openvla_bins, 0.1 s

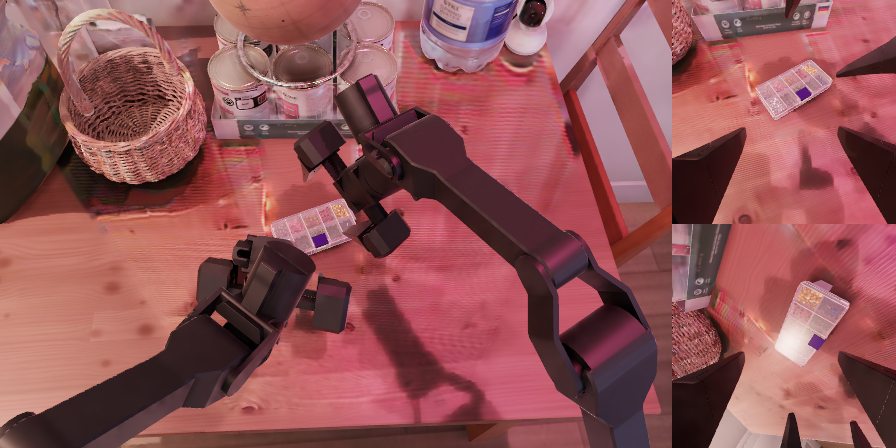R -10 -28 799, -46 23 86, 60 80 11, 86. L -67 68 763, 14 -29 95, 98 17 -9, 86. Camera 788, 0 -47 -88

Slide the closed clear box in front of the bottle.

128 124 123 120 130 137 255 130 130 119 128 129 131 255
